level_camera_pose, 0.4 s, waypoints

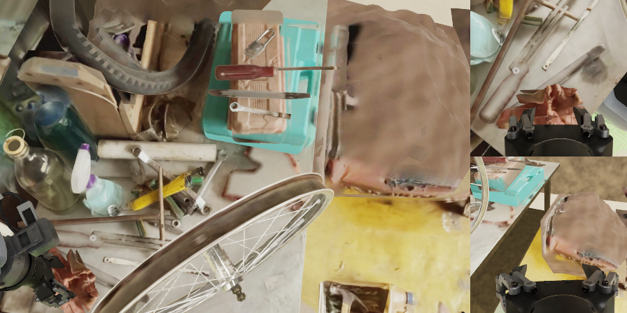R 341 778 46, -10 61 79, 99 -3 14, 90. L -323 858 118, 11 99 2, 52 -4 -86, 63. Camera 911, 0 91 41, 100 0 0
R585695261490561579599497514090 L419715280511599502552496414063

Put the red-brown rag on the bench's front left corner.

L424699281511599502552496414064
